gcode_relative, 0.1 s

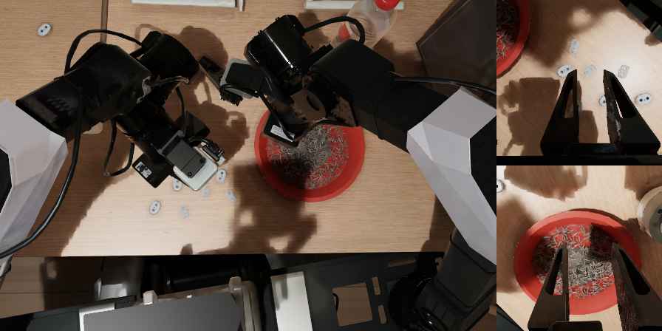R 295 -142 92, 8 15 -99, 87 -49 -1, 33. L 219 -18 96, -51 -42 -75, -63 78 -1, 21. Camera 149 -19 850, 10 -9 -99, -14 -99 8

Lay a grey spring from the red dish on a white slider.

T1 G91 G1 X-2.8 Y-8.9 Z-7.6 A-1.2 B1.2 C-0.6 S34.7
T2 G91 G1 X-3.7 Y-7.1 Z-8.5 A0.0 B0.1 C-1.8 S21.9
